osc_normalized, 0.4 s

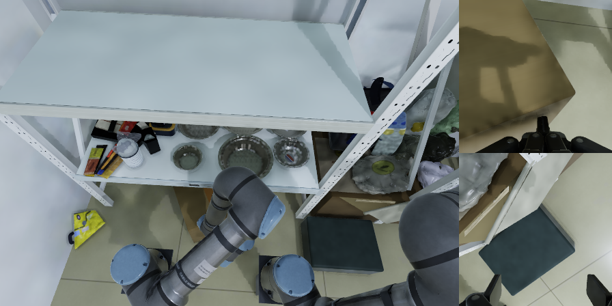R 193 -854 132, 17 18 -97, -64 -72 -25, 87. L 318 -124 -209, 62 -4 -78, 6 -99 10, 1. Camera -88 -47 1029, 52 2 -85, 6 -100 2

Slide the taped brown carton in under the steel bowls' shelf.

[0.000, 0.000, 0.000, 0.000, 0.000, 0.000, -1.00, 0.055, -0.012, 0.004, 0.019, -0.013, -0.009, 0.99]
